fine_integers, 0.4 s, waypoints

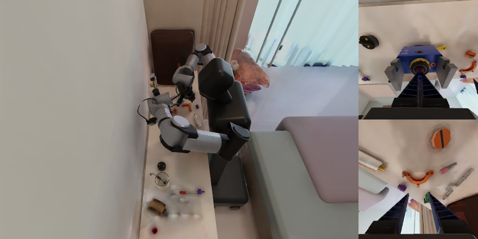R 170 -332 69, -15 -21 -97, 80 -59 0, 55. L 289 -14 136, -14 -6 -99, 2 -100 5, 8. Camera 231 654 1118, 1 -61 -79, -100 -1 0
17013,-33178,6884,26805,13516,-3514,5513,28892,-1409,13604,30791,287,-2111,795

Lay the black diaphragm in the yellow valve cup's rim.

17005,-33231,6937,26817,13496,-3493,5509,28893,-1455,13240,30791,290,-2106,0
